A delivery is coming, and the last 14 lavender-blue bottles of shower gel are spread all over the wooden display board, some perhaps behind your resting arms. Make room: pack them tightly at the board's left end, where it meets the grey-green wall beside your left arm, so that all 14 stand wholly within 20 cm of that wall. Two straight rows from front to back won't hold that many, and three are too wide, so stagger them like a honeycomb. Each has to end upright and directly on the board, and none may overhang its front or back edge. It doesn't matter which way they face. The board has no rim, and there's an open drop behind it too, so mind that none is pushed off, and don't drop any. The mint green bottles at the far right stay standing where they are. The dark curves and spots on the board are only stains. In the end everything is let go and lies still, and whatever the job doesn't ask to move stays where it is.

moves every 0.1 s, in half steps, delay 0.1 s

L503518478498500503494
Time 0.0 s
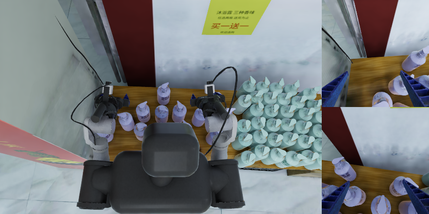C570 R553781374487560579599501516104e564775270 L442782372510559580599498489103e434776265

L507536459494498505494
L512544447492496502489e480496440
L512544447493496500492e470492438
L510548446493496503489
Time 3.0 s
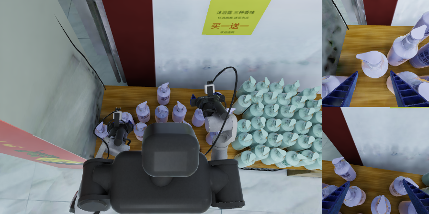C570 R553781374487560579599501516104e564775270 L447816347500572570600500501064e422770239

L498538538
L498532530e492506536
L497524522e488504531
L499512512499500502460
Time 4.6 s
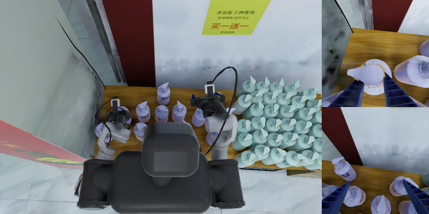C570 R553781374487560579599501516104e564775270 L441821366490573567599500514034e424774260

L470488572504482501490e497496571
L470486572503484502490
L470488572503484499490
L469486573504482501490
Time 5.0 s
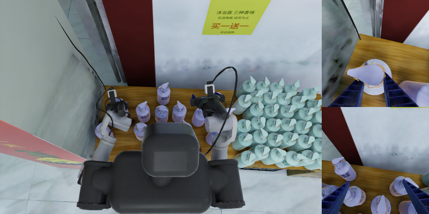C570 R553781374487560579599501516104e564775270 L434821379481574565596500527034e425773274

L467486572504482501490
L472486573504484501490e500478570
L470486572504484501490e497472571
L483486549504492501490
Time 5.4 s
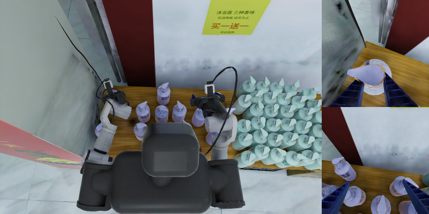C570 R553781374487560579599501516104e564775270 L428821390473573562592501538034e428771285

L488490543504492501490
L482494544504490501490
L484488547504492501490
L488486535503494499490e494480533
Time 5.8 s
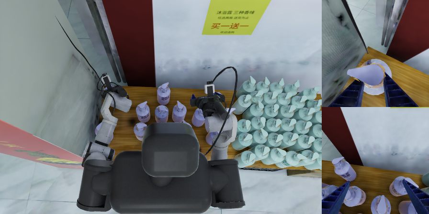C570 R553781374487560579599501516104e564775270 L425822397469573561589501545034e429767293

L491488530504494501490e492480529
L491488530
L493490527504498501490
L493488524
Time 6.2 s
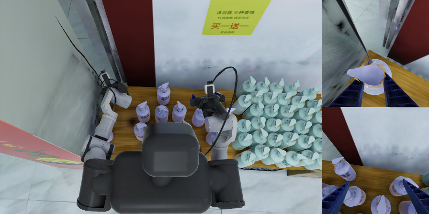C570 R553781374487560579599501516104e564775270 L423822401466573559587501548034e429764298

L494488523503498499490
L497488522504498501490
L499488523504496501490
L497488522e496484519
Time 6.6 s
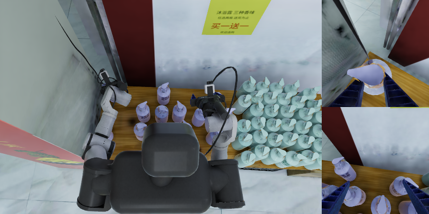C570 R553781374487560579599501516104e564775270 L421823404464573558586501551034e430763301

L498484520e490486515
L499484516
L502486511
L502486511
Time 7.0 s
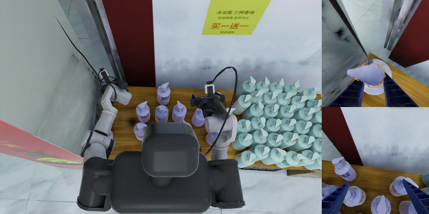C570 R553781374487560579599501516104e564775270 L421823405464573558586501552034e429761303

L502486511
L502486511
L503488509
L501492506
L498496503
